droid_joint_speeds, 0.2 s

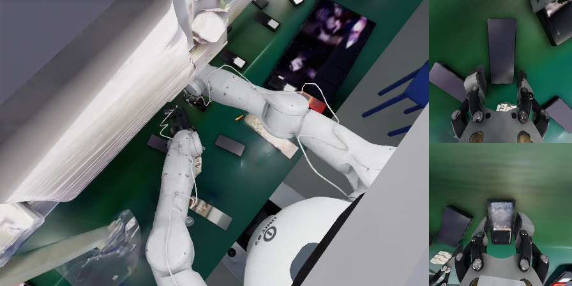R joints -20 -79 33 -25 -35 7 62, 606 -235 15, 24 1 -97, 8 -100 1, 54. L joints 13 -100 17 -41 -6 20 -34, 531 -95 19, 41 -25 -88, -53 -85 0, 64. Camera 274 6 952, 13 -15 -98, -76 -65 0

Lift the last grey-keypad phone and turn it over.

[0.00, 0.01, 0.00, -0.02, 0.00, 0.01, 0.02, 0.70, 0.00, 0.00, 0.00, 0.00, 0.00, 0.00, 0.00, 0.47]
